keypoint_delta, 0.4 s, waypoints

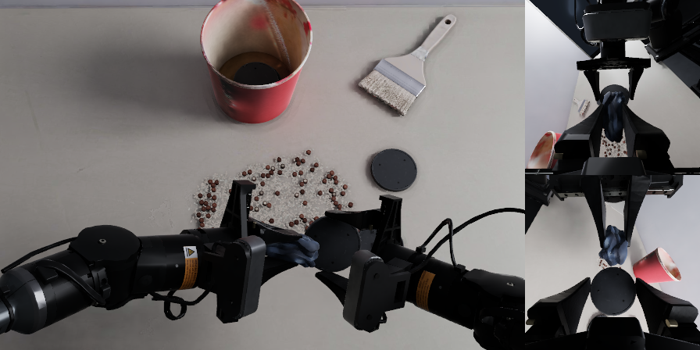R 83 696 203, -72 52 47, 14 -55 83, 74. L 26 657 188, 85 48 20, -14 58 -80, 26. Camera 850, -1 92 40, 100 1 0

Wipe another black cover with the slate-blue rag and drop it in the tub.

R502499501506478536494522466 L499500499506483516499513475
